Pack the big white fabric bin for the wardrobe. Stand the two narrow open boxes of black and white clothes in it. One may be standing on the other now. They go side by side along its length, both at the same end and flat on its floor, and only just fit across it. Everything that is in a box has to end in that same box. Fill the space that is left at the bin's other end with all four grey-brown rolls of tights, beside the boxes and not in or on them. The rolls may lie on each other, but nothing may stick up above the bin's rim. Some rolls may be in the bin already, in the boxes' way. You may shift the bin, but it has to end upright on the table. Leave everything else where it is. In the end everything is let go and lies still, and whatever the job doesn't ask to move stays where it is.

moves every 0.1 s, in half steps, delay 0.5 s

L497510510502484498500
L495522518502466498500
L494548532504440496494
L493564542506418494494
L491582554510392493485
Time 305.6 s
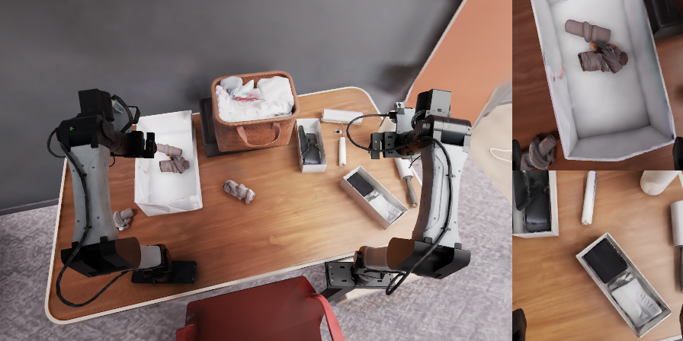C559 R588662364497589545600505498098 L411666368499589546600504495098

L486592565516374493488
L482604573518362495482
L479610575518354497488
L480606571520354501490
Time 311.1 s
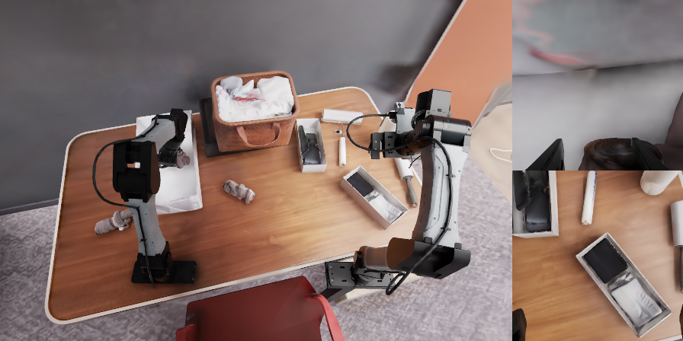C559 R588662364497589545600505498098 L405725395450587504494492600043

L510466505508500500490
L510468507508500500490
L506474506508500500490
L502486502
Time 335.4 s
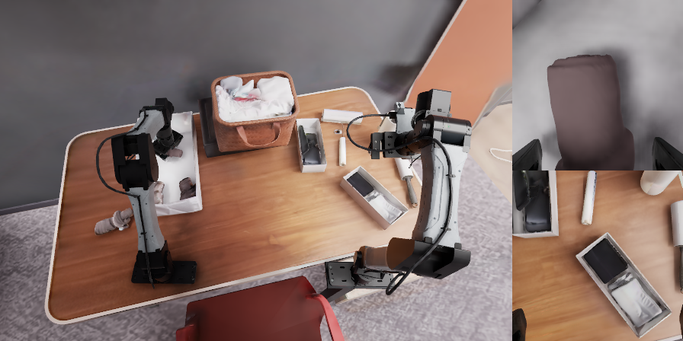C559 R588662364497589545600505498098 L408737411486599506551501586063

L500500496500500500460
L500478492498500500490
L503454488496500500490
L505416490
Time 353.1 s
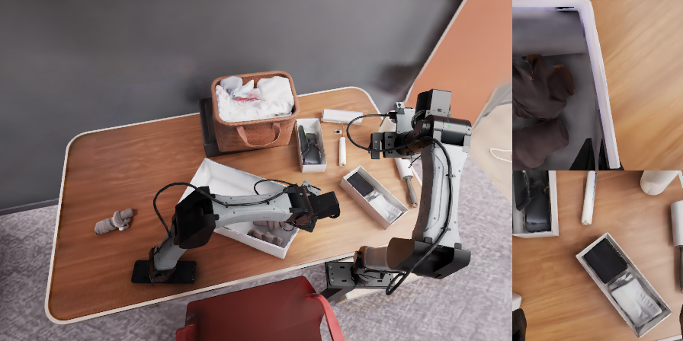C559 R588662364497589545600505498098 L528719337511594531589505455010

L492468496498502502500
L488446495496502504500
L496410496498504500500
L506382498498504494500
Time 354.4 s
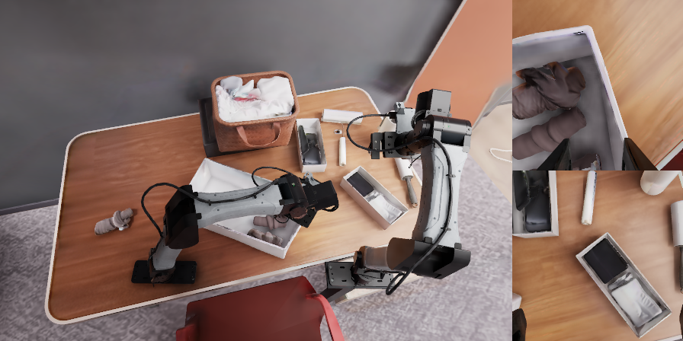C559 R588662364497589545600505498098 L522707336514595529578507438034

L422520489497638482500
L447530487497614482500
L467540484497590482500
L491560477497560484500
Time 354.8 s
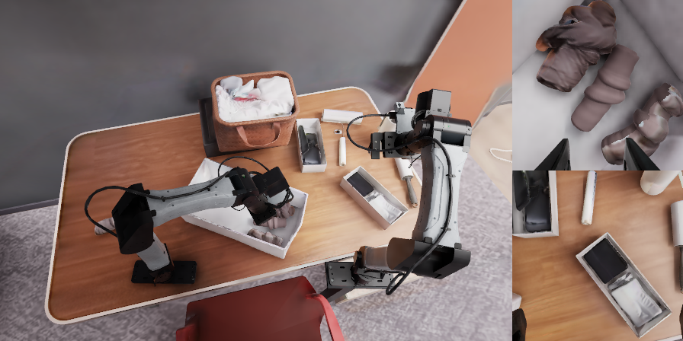C559 R588662364497589545600505498098 L499712339522597513535505406037

L511574483497538484500
L525580487497520486500
L533582490497510488500
L547552489497506486500
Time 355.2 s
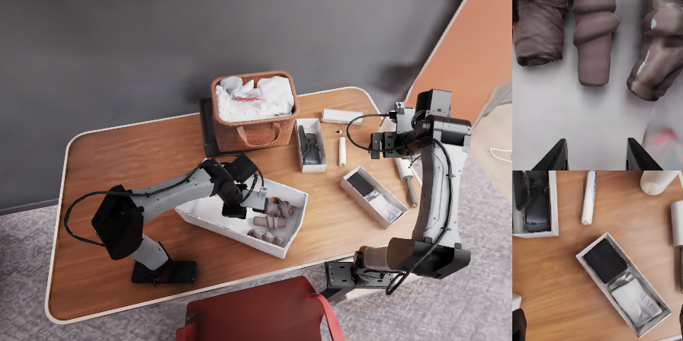C559 R588662364497589545600505498098 L484718341526596496480502402038

L559526485497504486500
L563504486497502486500
L557496485495498488500
L551492487495498490500
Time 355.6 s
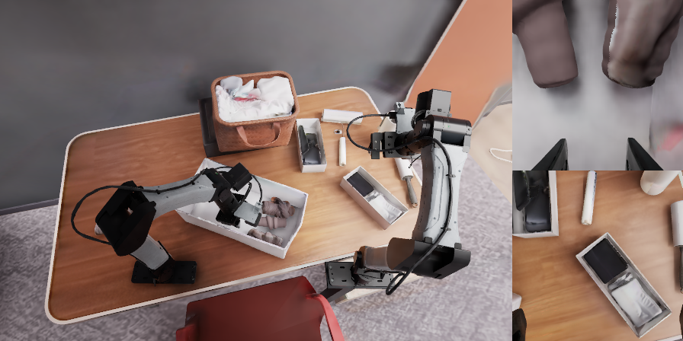C559 R588662364497589545600505498098 L481733338525596490462500408038

L551488489494498492500
L543488493494498492500
L532488496494498492500
L524490497494496492500
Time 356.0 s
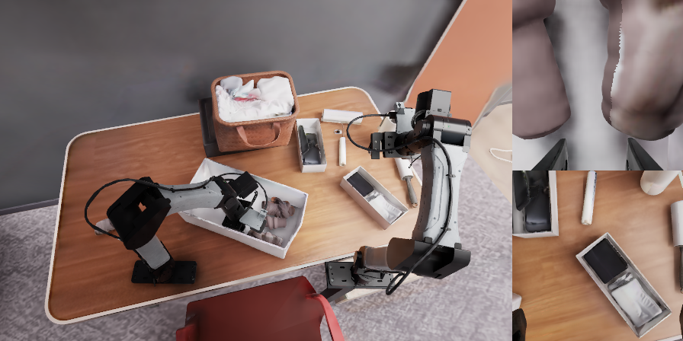C559 R588662364497589545600505498098 L486738336526596490459502409038

L522490497494498492500
L522490497496498492500
L520490497496498492500
L520490497496500494500
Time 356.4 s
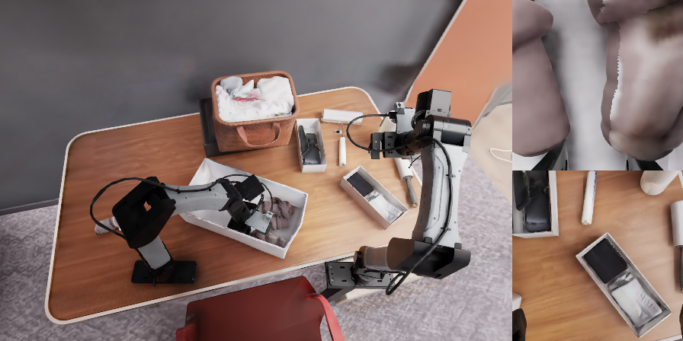C559 R588662364497589545600505498098 L491738334527596490459502409038

L516492497496500494500
L512494497
L504500496
L502500496
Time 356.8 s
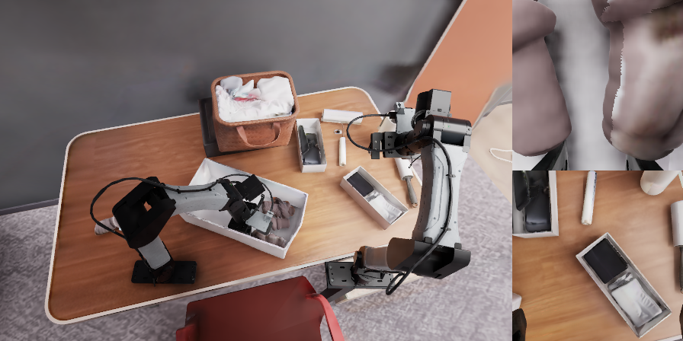C559 R588662364497589545600505498098 L491738334528596490460502408038

hold
hold
hold
hold
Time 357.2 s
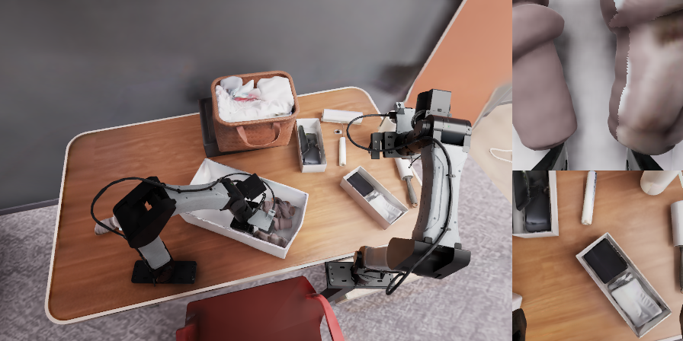C559 R588662364497589545600505498098 L493737334530595489460502408038

hold
L488484501
L476466505498500502500
L470436504
L468410504498502504500
L468376506500502502500
L462358504
L450362497500500508500
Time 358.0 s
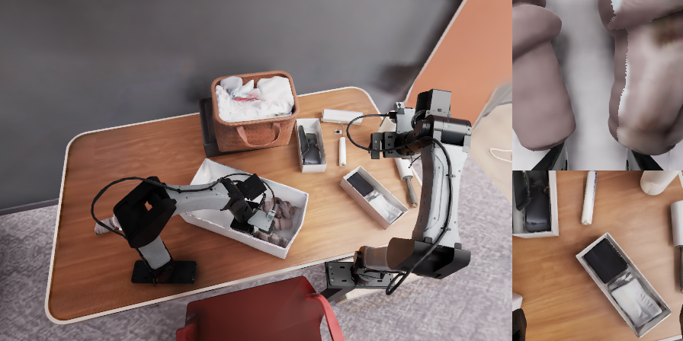C559 R588662364497589545600505498098 L493736334530595487460500408038

L440376492497498510500
R508512494498508500500 L405418486495492516500
R517524487496516500500 L375450486493486520500
R532550474492530500490 L336482488493480524509
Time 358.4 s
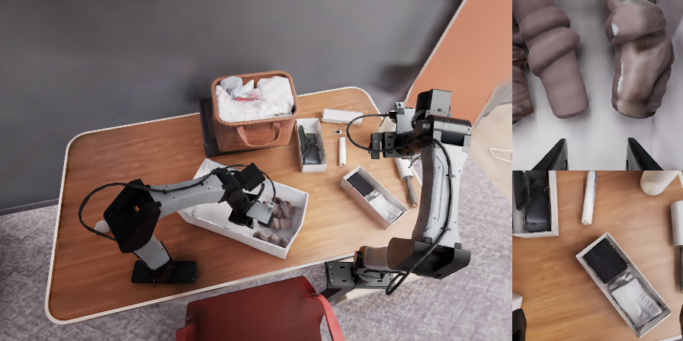C559 R588662364497589545600505498098 L493719337533594489460503408038

R542564462490542499490 L314502487494476526509
R561584450488558499469 L301516484494476528512
R570598442486568501474 L301520482494478530507
R578608439484574501462 L305518482492480528512
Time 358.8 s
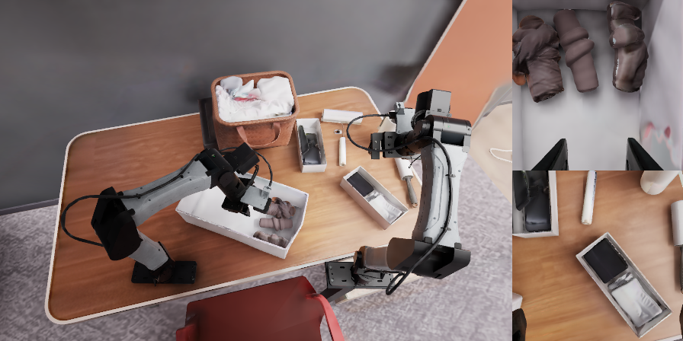C559 R588663364496589545600505498098 L489703338534593491463505407038

R580612439484578503475 L307520480490482527508
R580610443486576503479 L309524475488482527511
R578608443486574505491 L314526469486486527507
R567592450490566503494 L318528465484488525509
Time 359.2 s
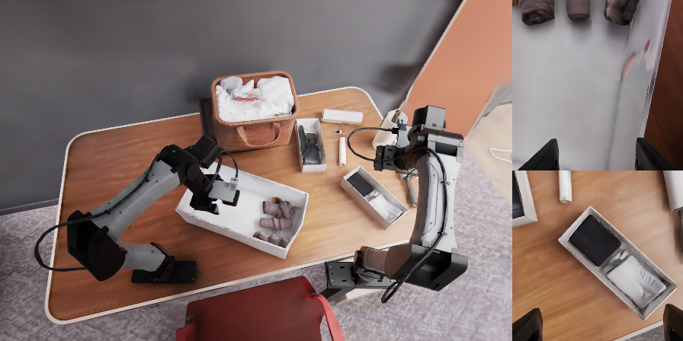C559 R593676357503593536597506478071 L463700340530595495480501402052

R559580457492556504500 L322528465483488523505
R544560471494542504500 L328530466479488521505
R533546478494532502500 L330526470479488519500
R521526487496518500500 L329518480483486519500
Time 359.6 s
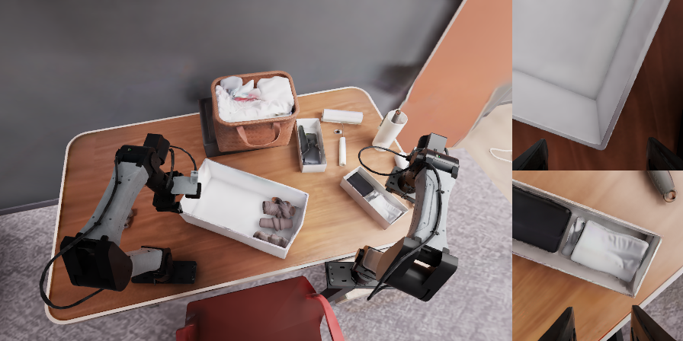C559 R604696346509597520582504442034 L434702344522598500502499400066

R512514493498510498500 L329518484483484519500
R506508492496506498500 L345518481483486517500
R502508492496506500500 L363516478483486513500
R503508490494504500500 L399510476485490509500
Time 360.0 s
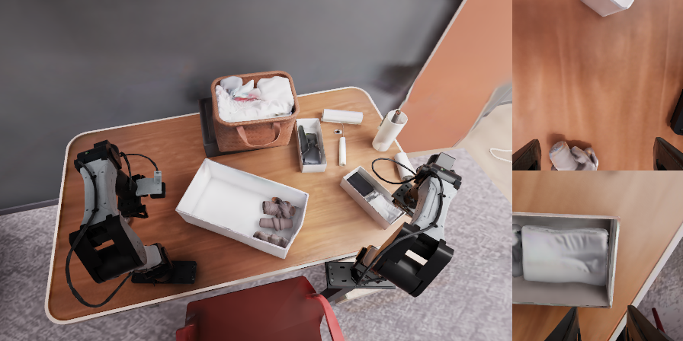C559 R612708338510599512562503422031 L405707342514599497520494402073

R501508488494504500500 L427506476486494507500
R501506490 L465502474486500503500
R500504492 L486500471486502501500
R500502496 L498498470488502499500
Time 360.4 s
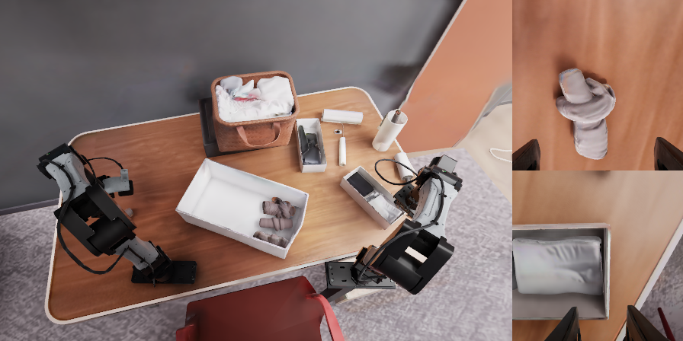C559 R614710338511599513559504419031 L378710343508599494535491407074

R500502496 L500498468488502499500
L500498470488502499500
L500498470488502499500
L504498472490502499500
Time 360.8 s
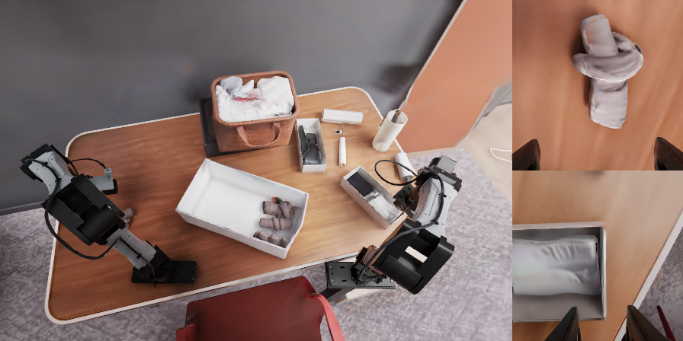C559 R614710338512599511558502418031 L366712344505600493540492409074

L505498478492502498500
L507498486494500498500
L509500490
L506500496
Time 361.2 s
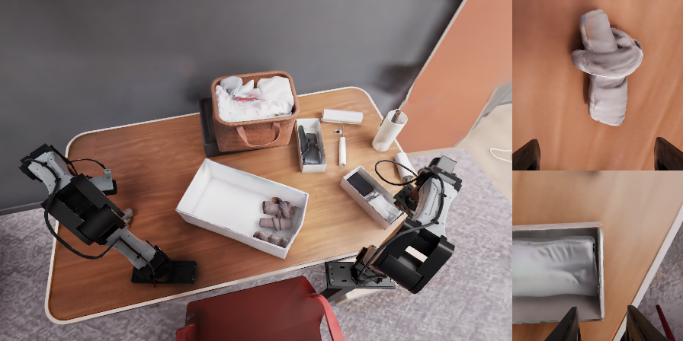C559 R614710337512599510557502418031 L365712343504600492539491409074

L504500498
L504500500
hold
hold
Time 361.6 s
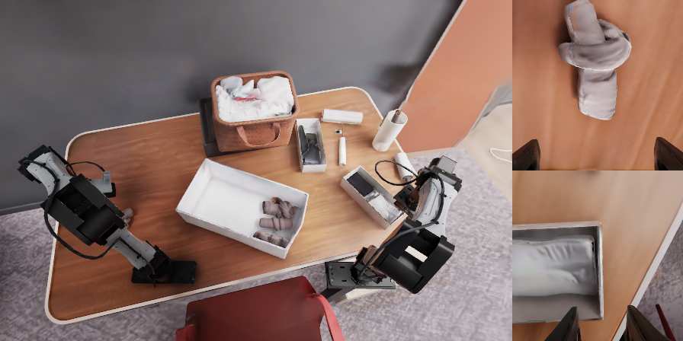C559 R614710337512599510557502418031 L365711340504599488539487409074

R504518504
R508534508504500498500
R509562511
R513578515504498498500
R515568517506498496500
R515554521508498494500
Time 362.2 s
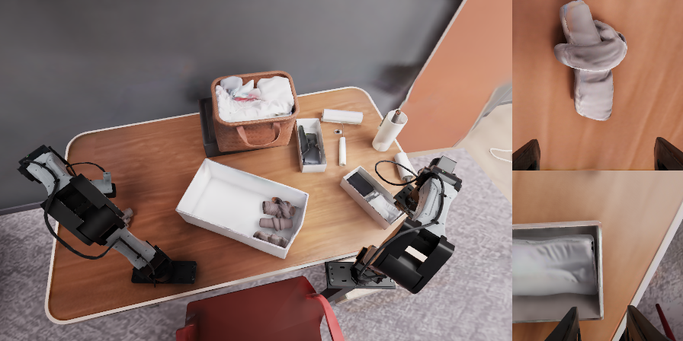C559 R614711337511599510557502418031 L366712340504599487539486409074

R517522523510498493500
R515506523510498493500
R513496521508498494500
R509496515506498496500
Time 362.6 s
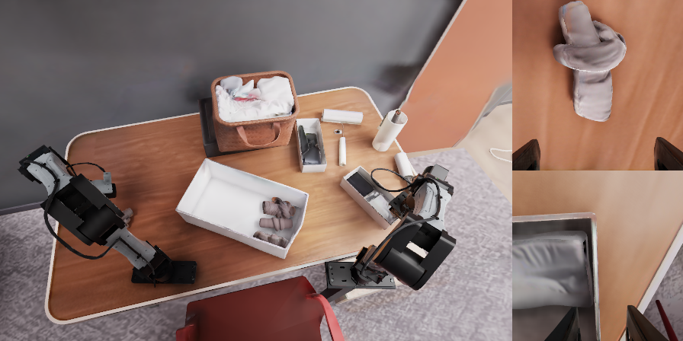C559 R613722335509599506556500417031 L366712340505599487539486409074

R505496512
R505496510
R504498508504498498470
R502498508502498500470
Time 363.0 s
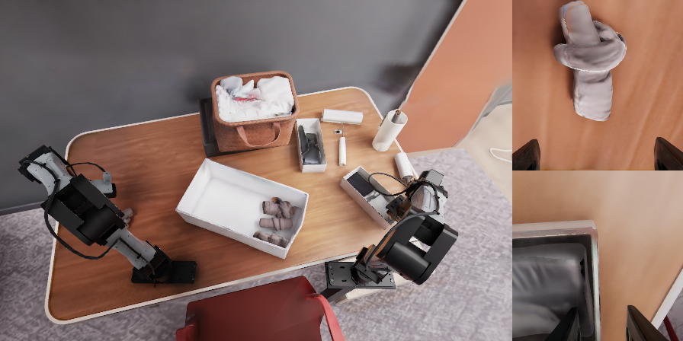C559 R614727336510599508556501417031 L366711340504599487539486409074

R502498506502498500488
hold
hold
hold
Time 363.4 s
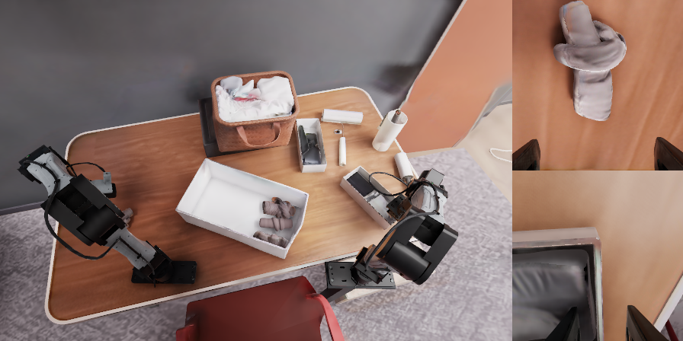C559 R615727337511599509556501417022 L366711340504599487539486409074

R496476494
R491454487
R489438485
R487430485
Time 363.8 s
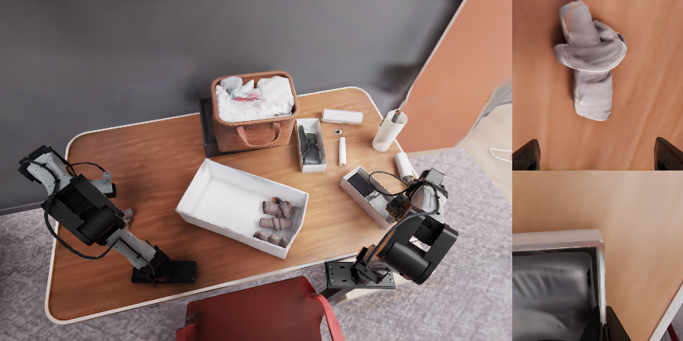C559 R615727338511599510556502417003 L366711340504599487539486409074

R490446491
R492468496
R492484496
R494488498
R498486502
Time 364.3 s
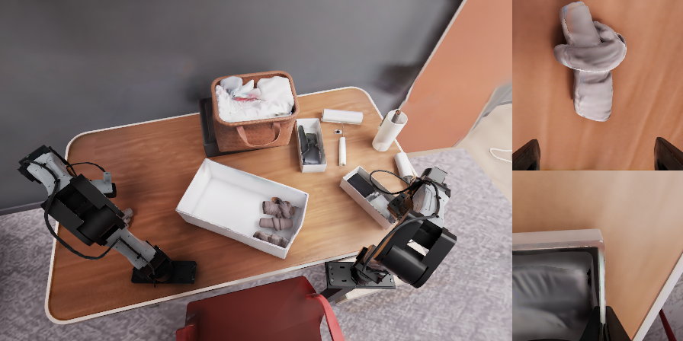C559 R614722336511599509557501418003 L366711340504599487539487409074

R500486504
R502486506506502498498
R502488506
R502492504
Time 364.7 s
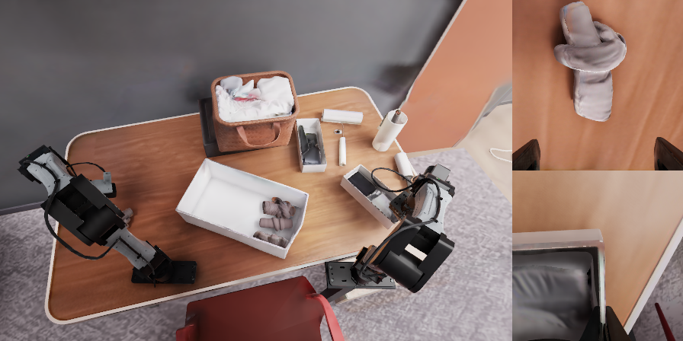C559 R613718335510599508557501418003 L366711340505599487539487409074

hold
hold
hold
hold
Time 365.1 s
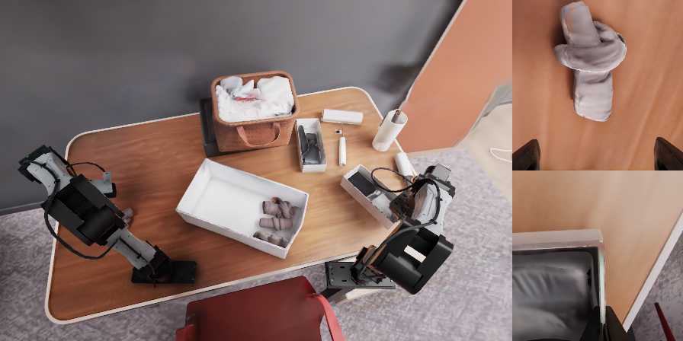C559 R613717335511599509557501418003 L366711340505599487539487409074

R478492501502498504498
R458482501502496508498
R420458503505492514498
R389442507509488521498
R361428508511486525498
R346424503508488529498
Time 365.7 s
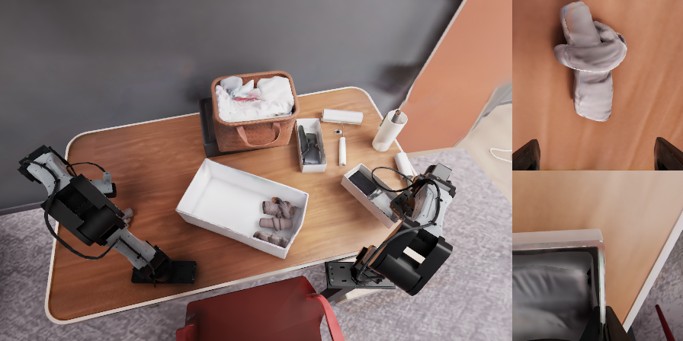C559 R613716335511599509557501418003 L366711340504599487539487409074

R336430500502488526498
R334438496499490524498
R334452494493490514498
R336462494490494503498
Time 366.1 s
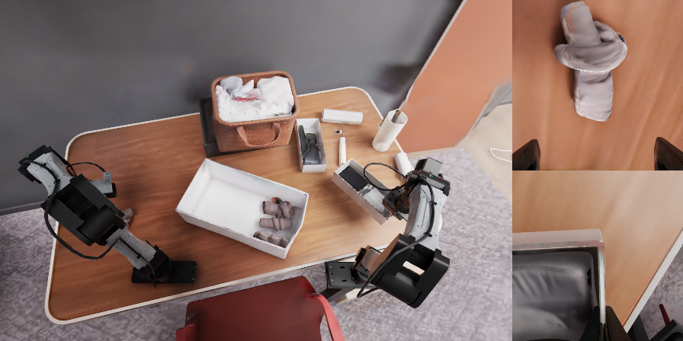C559 R603709337508599515563507422003 L366711340504599487539487409074

R340476500486494493498
R347484507487498483498
R353490515491500477498
R355488517497498476498
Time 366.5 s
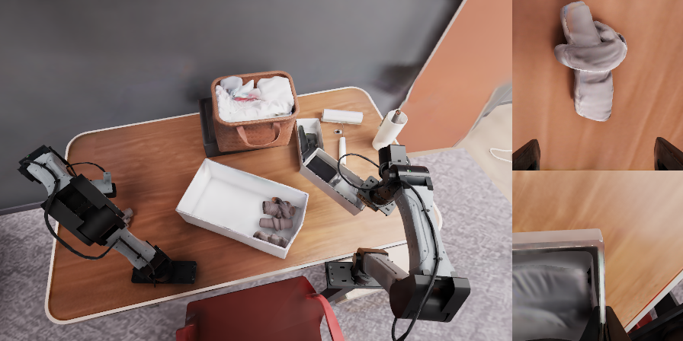C559 R576696340495598521574518436003 L366711340504599487539487409074

R352486521501494478498
R352486521503490478498
R366500524505490480498
R380516525505490480498
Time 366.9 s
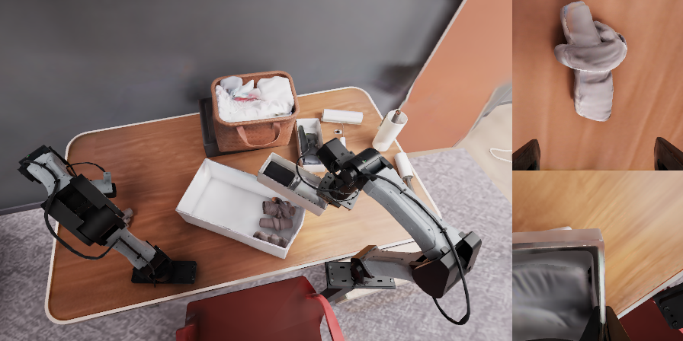C559 R546690339492599513584513448003 L366711340504599487539487409074

R424550528505494482498
R454572529505498484498
R474588533505502488498
R470596538507502490498
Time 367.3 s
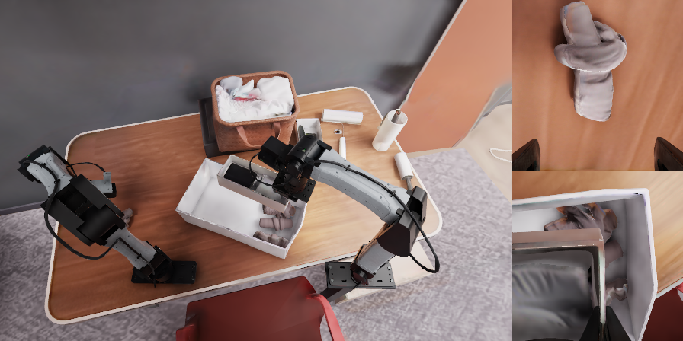C559 R513686343497599511590508457003 L366711340504599487539487409074

R465604544508500494498
R465610546508500494498
R480606539508500496498
R490600535508500496498
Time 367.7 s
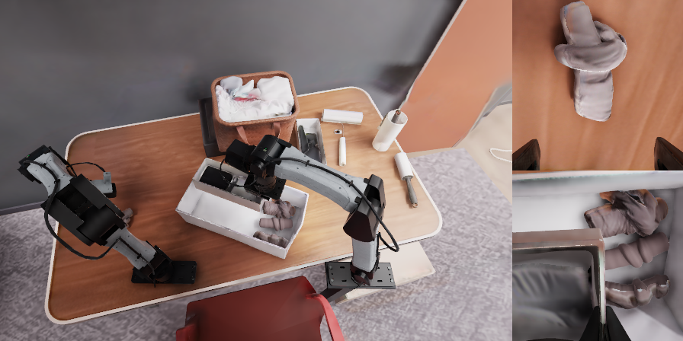C559 R502692345500599510591504460003 L366711340504599487539487409074

R504594534508500496498
R508592535508498496498
R512580539508498496498
R512566541508496496498
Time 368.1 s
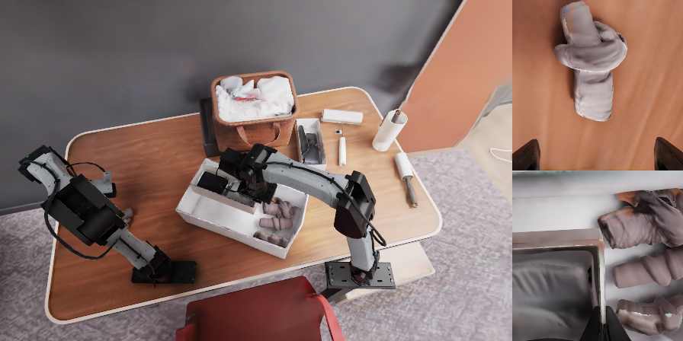C559 R497705348501599510591503459003 L366711340504599487539487409074

R510554537506496494498
R510548529506496494498
R509542521504496492498
R509536515504496492498
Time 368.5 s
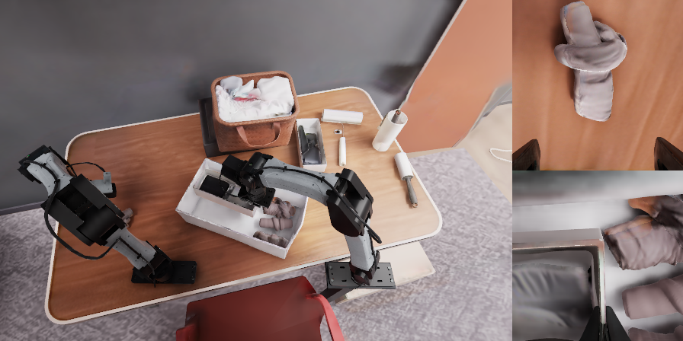C559 R497717350501599511591504458003 L366711340504599487539487409074

R509530513504496492498
R511528513504498492498
R511528513504498492498
R511528511504498492498
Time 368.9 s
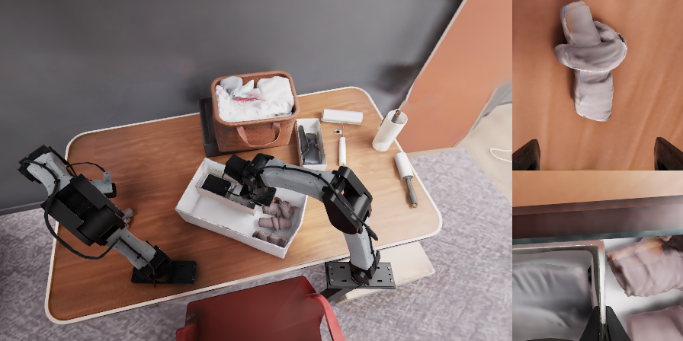C559 R498722354499599512591505458003 L366711340504599487539487409074

R511524511504498492498
R510516507502498494498
R508506504
R508500500
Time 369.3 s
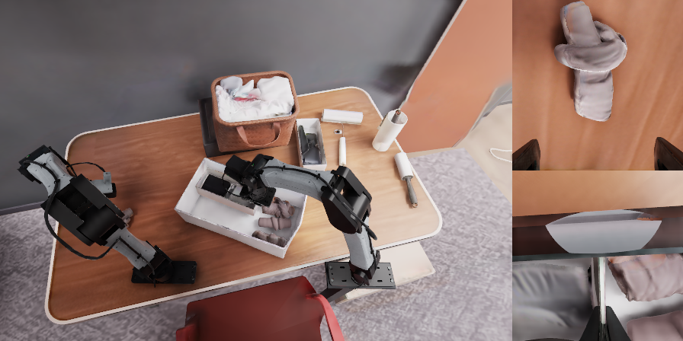C559 R498723354499599512591506459003 L366711340504599487539487409074

R506502498
R506500498
R506500498
R506500498
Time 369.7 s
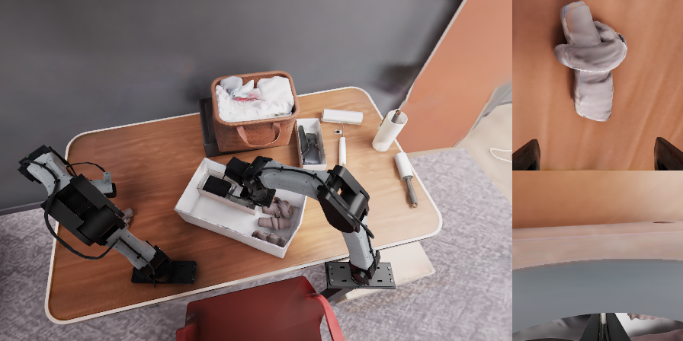C559 R498726356501599514591505460003 L366711340504599487539487409074

R504500500
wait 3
R502500500500500498516
R502500500500500498516
R502500498500500498513
R498502494
R498502492
R498502492
R498502492
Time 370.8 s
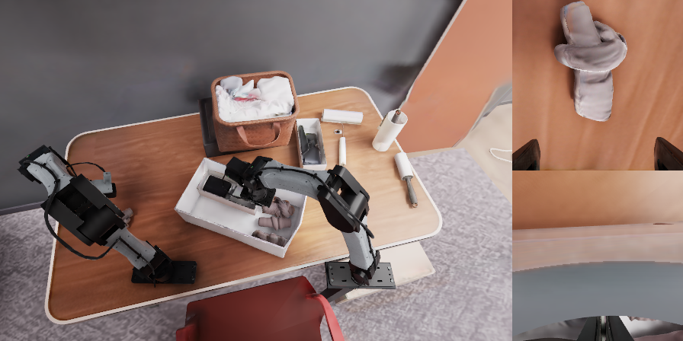C559 R498725356502599515592504460011 L366711340504599487539487409074

R498502492
R500486492
R504470492
R504452494496502500500
R500434498
R498422496
R502422492
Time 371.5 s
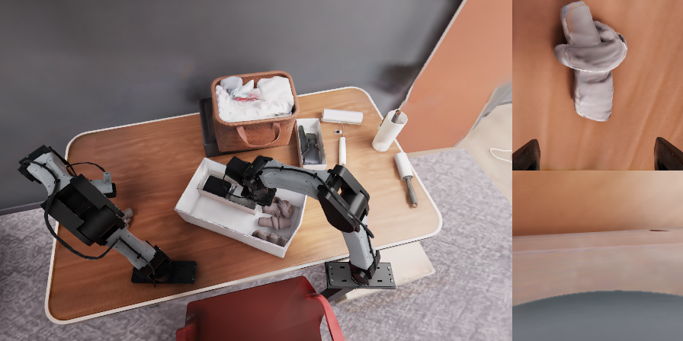C559 R499725357503599515591504460018 L366711340504599487539487409074

R507420488
R505414488
R499406486502502508500
R497400484501502510500
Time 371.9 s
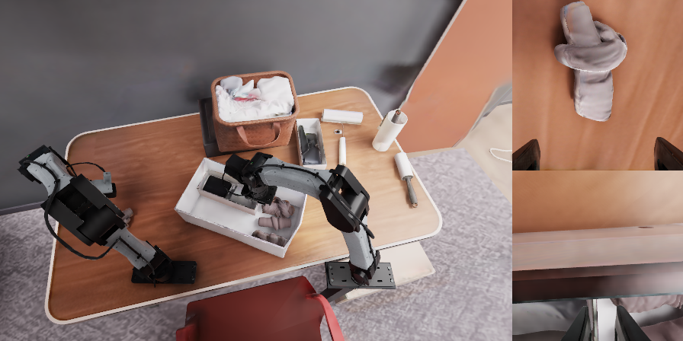C559 R499720356505599514591501460018 L366711340504599487539487409074

R514410495499512512500
R534424504497522516500
R571446524493542522509
R597460548492556526509
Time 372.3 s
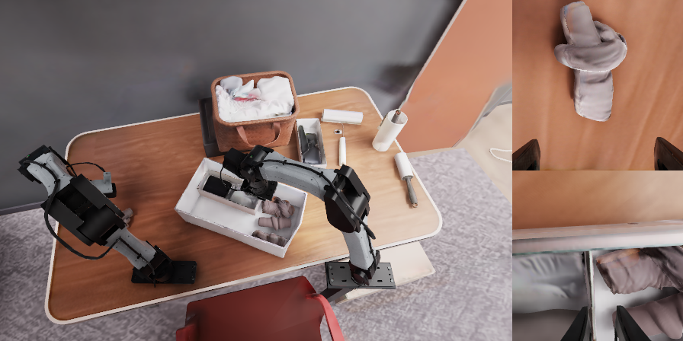C559 R500713356506599513592500460018 L366711340504599487539487409074

R624476564492572532517
R624484572496578538513
R620498571501580542516
R616506573505582542509
